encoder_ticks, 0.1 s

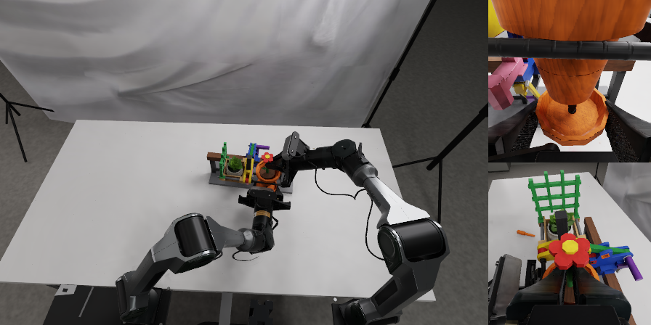R joints -2 101 -75 64 55 -95, 368 -39 242, 21 82 -54, 97 -23 2, 9. L joints -63 127 -64 -74 -58 33, 362 -36 107, 95 -8 -30, -8 -100 1, 69. Camera -98 10 910, 57 4 -82, 6 -100 0
2020,3200,1196,2772,2678,970,9,1337,3488,1315,1207,1388,2426,69

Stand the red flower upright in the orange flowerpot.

2020,3200,1196,2772,2678,970,0,1342,3488,1314,1213,1389,2427,56
